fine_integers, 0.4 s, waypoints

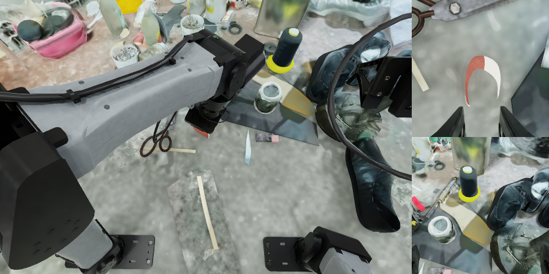R 273 -277 311, 85 -2 -52, -1 -100 2, 98. L 310 17 103, 25 16 -96, 89 -42 16, 30. Camera 56 4 551, 40 1 -92, 1 -100 -1
27273,-27699,31143,27230,-33,15228,9820,30951,1720,10292,-26054,-16876,-4683,2951

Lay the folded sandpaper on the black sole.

27277,-27699,31158,27226,-32,15235,9820,30316,2127,2940,-24667,-15572,-3608,3036
